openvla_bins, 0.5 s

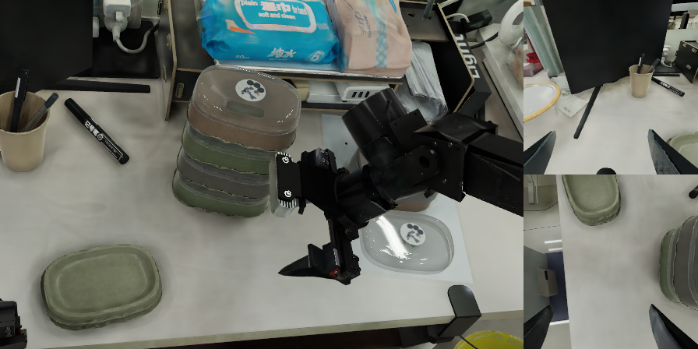R 30 76 813, -71 45 54, -4 -80 60, 87. L -324 109 647, -31 -70 64, 93 -8 37, 88. Camera 772, 21 -61 -76

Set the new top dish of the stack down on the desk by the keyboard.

154 93 143 123 139 144 255 128 128 128 128 128 128 255
